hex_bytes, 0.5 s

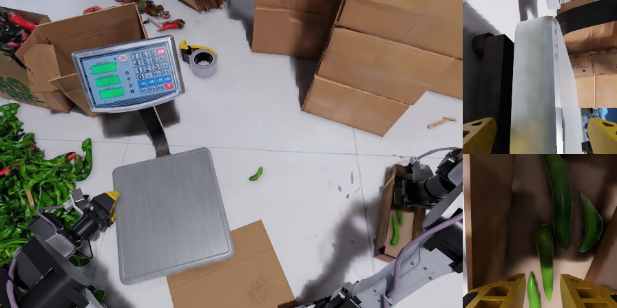R 495 837 258, -4 100 6, 99 5 -16, 25. L -359 814 260, 54 23 81, 30 -95 6, 68. Camera 896, -2 89 45, 100 2 0

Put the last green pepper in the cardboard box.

8154EA7687E57D48FEB0C800800800800800800476
